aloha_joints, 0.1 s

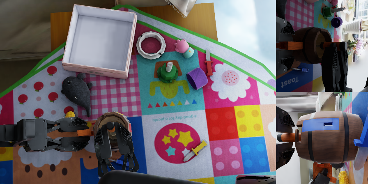R joints -18 -15 98 -89 168 18 88, 284 74 145, 99 11 -2, -11 99 -1, 20. L joints -2 57 -36 -90 22 -18 -55, 287 152 67, 1 -88 -47, -100 -2 0, 16. Camera 144 16 1115, 23 -2 -97, -9 -100 0
[-0.032, 0.989, -0.634, -1.564, 0.384, -0.317, -0.962, 0.19, -0.315, -0.269, 1.709, -1.548, 2.940, 0.315, 1.541, 0.24]

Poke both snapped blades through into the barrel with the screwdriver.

[-0.032, 0.989, -0.634, -1.564, 0.384, -0.317, -0.962, 0.00, -0.370, -0.379, 1.756, -1.626, 2.917, 0.366, 1.408, 0.00]
